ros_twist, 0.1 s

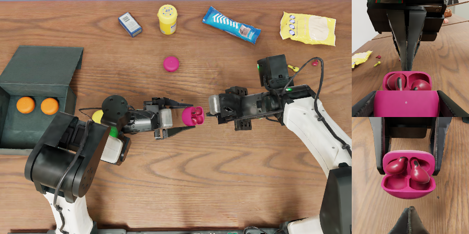R 306 -64 136, 7 78 -62, 97 9 23, 0. L 298 -8 137, 10 -100 -2, -97 -9 -22, 49. Camera 31 31 906, 33 -1 -94, -1 -100 1

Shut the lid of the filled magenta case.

right_twist: {linear: {x: 0.001, y: 0.008, z: -0.017}, angular: {x: 0.07, y: 0.02, z: 0.03}}
right_gripper: {position: 0.000}
left_twist: {linear: {x: 0.000, y: 0.000, z: 0.000}, angular: {x: 0.00, y: 0.00, z: 0.00}}
left_gripper: {position: 0.042}
